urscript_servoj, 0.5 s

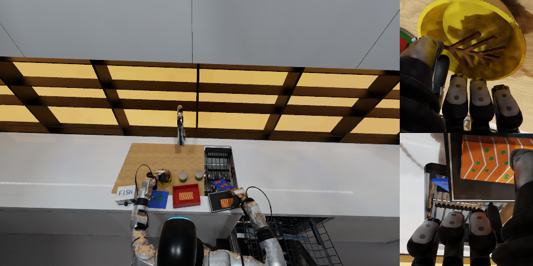R joints 7 -91 -5 -14 4 -3 28, 284 -237 103, -1 28 -96, -99 -13 -2, 51, tips -10 -64 143, -9 -129 145, 3 -82 91, 19 -84 92, 32 -91 85. L joints -53 36 -17 41 33 -11 -44, 425 133 41, -10 -52 -85, 99 -10 -6, 9, tips 0 91 135, 0 115 137, 6 89 85, 19 95 84, 32 100 78. Camera -66 -42 963, 71 -1 -71, 1 -100 3
servoj([0.1227, -1.5822, -0.0811, -0.2419, 0.0697, -0.0514, 0.4826]) # right
rq_move(93) # right
set_thumb([-0.010, -0.064, 0.143]) # right
set_index([-0.009, -0.129, 0.145]) # right
set_middle([0.003, -0.082, 0.091]) # right
set_ring([0.019, -0.084, 0.092]) # right
set_little([0.032, -0.091, 0.085]) # right
servoj([-0.9262, 0.6241, -0.2947, 0.7224, 0.5764, -0.1976, -0.7614]) # left
rq_move(226) # left
set_thumb([0.000, 0.091, 0.135]) # left
set_index([0.000, 0.115, 0.137]) # left
set_middle([0.006, 0.089, 0.085]) # left
set_ring([0.019, 0.095, 0.084]) # left
set_little([0.032, 0.100, 0.078]) # left

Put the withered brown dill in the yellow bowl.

servoj([-0.2778, -1.6196, 0.2048, -0.4502, 0.1377, 0.2572, 0.5275]) # right
rq_move(82) # right
set_index([-0.009, -0.128, 0.145]) # right
servoj([-0.9125, 0.6209, -0.2992, 0.7327, 0.5815, -0.2092, -0.7358]) # left
rq_move(255) # left
set_thumb([0.000, 0.090, 0.135]) # left
